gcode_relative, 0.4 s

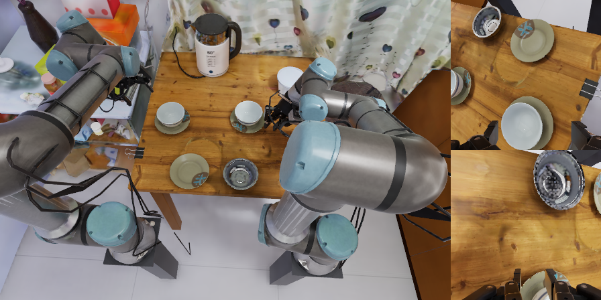R 423 -155 124, -1 36 -93, -1 93 37, 33. L 443 314 229, -5 -41 -91, -42 84 -35, 87. Camera -198 -11 981, 51 2 -86, 5 -100 1

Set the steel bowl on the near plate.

T1 G91 G1 X-82.1 Y15.8 Z-28.2 A4.3 B-0.6 C-0.5 S32.6
T2 G91 G1 X0.0 Y0.0 Z0.0 A0.0 B0.0 C0.0 S87.6
